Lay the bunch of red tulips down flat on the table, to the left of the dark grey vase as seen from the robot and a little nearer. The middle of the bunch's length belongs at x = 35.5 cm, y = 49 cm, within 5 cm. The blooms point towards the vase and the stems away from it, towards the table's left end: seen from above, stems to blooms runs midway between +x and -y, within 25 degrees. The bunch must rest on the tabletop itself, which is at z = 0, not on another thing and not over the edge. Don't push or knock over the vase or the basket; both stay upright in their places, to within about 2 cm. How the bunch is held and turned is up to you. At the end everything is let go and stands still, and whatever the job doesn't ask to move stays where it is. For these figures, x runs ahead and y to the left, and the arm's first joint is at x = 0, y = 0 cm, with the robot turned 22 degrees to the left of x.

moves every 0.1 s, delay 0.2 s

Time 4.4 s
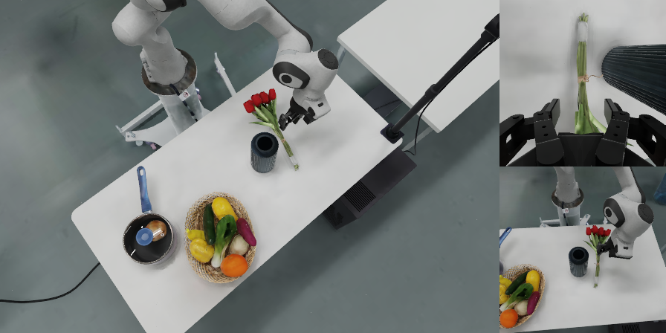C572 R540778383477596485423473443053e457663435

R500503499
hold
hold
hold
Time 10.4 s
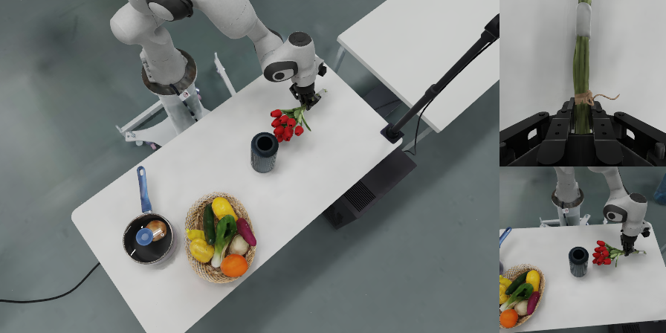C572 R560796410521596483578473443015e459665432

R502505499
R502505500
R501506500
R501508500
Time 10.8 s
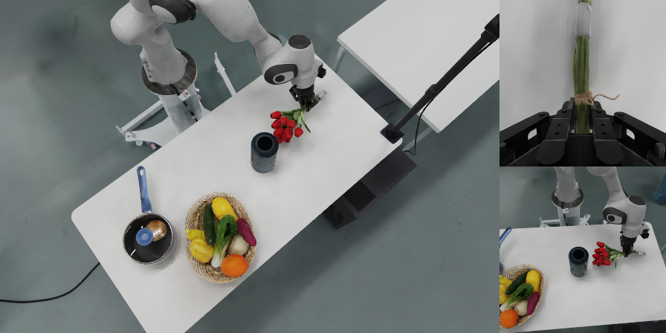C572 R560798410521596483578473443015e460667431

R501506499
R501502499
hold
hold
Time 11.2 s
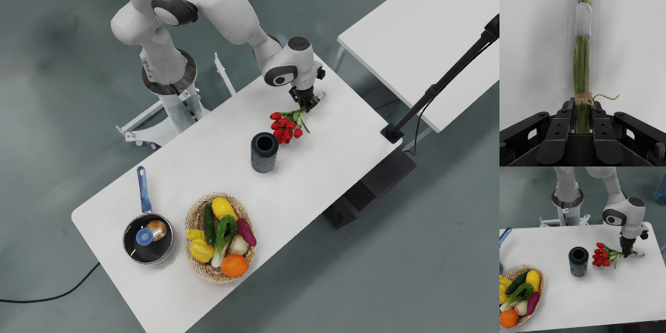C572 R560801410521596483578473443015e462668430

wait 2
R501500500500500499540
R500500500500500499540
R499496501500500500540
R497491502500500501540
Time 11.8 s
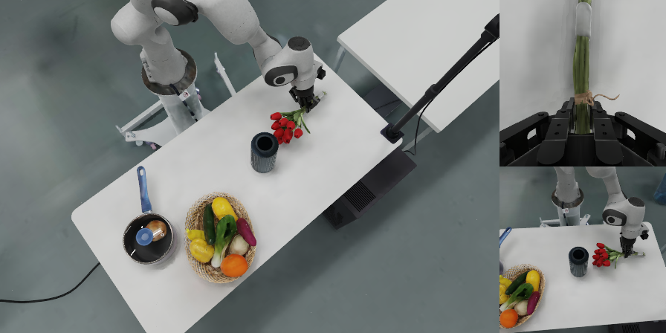C572 R561801410521596483577472443020e461668431

R494471506500500500538
R489456509501500500530
R485446510500500500521
R485446511500500501513
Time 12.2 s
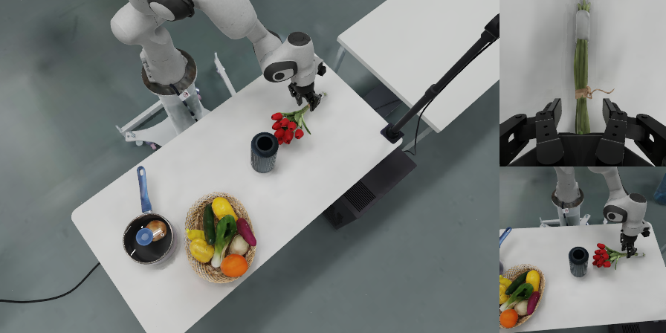C572 R560793411522596482577472443053e457664434

R488453511501500501505
R488459509
R493479504
R497496502
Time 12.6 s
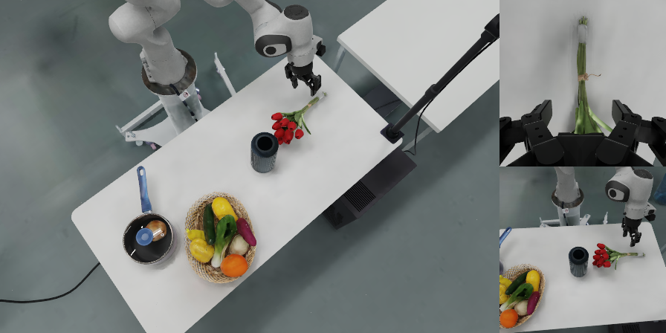C572 R555771415521596482577472443070e444654444

R500506501
R501503499
hold
hold
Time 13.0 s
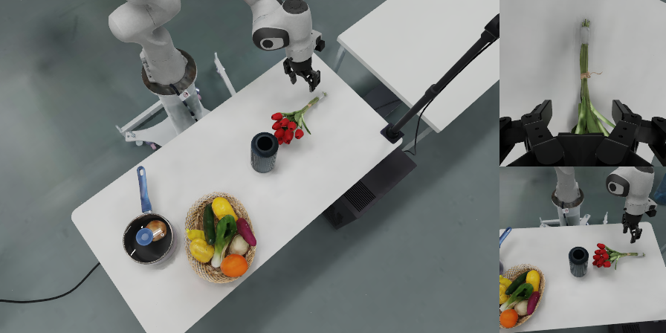C572 R553768416521596483577473443070e441652448

hold
hold
hold
hold
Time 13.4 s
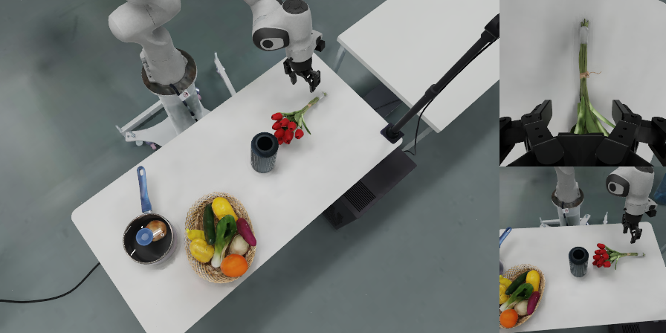C572 R553768416521596483577473443070e441652448

hold
hold
hold
hold
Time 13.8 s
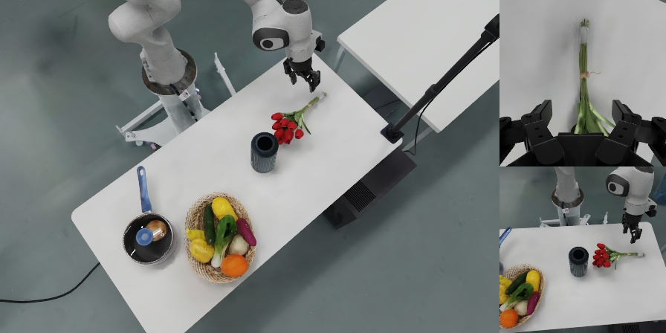C572 R553768416521596483577473443070e441652448

hold
hold
hold
hold
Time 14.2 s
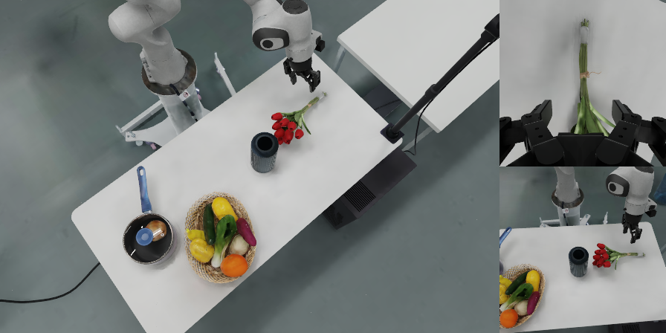C572 R553768416521596483577473443070e441652448

done
